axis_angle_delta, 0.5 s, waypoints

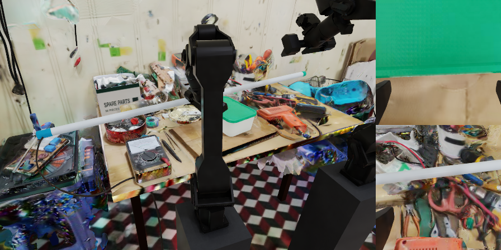R 356 -228 277, 77 0 -64, 1 -100 1, 86. L 348 93 80, 8 -36 -93, -98 -21 0, 86. Camera -321 391 473, 82 -26 -51, -31 -95 0

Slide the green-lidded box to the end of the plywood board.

right position: 0.0 0.0 0.0
left position: -0.3 -5.7 0.0; rotation: -0.53 -0.45 -0.72 0.8; gripper: 8.6
